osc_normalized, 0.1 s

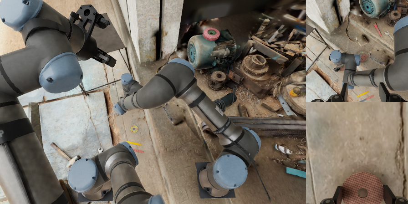R 573 163 -153, 0 0 -100, 17 -99 0, 64. L 322 163 579, 41 -29 -87, -57 -82 1, 51. Camera -127 15 1051, 51 -1 -86, -2 -100 0

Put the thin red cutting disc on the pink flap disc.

[0.032, -0.024, 0.164, 0.006, 0.003, -0.013, -0.22, 0.000, 0.000, 0.000, 0.000, 0.000, 0.000, -0.15]
